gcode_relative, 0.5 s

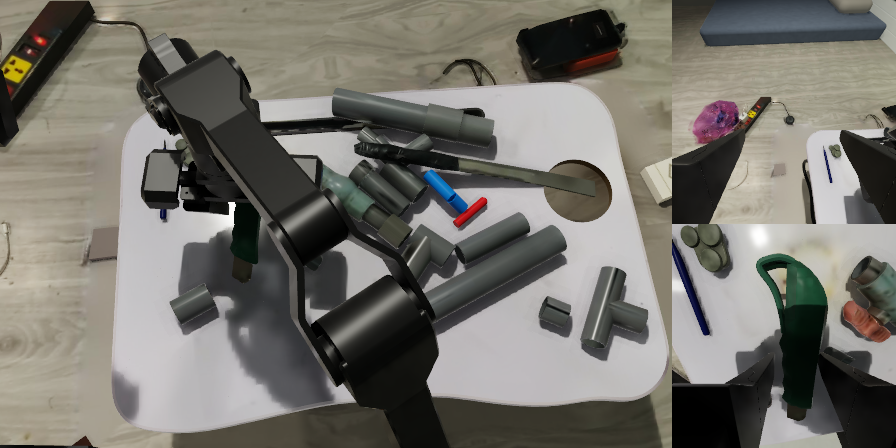R 329 -6 66, -3 -2 -100, -4 -100 3, 35. L 357 235 301, 79 1 -61, 2 -100 1, 86. Camera 28 -117 840, 34 0 -94, 1 -100 0

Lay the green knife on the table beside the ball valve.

T1 G91 G1 X8.2 Y3.2 Z-42.8 A-0.2 B0.1 C-0.9 S0.0
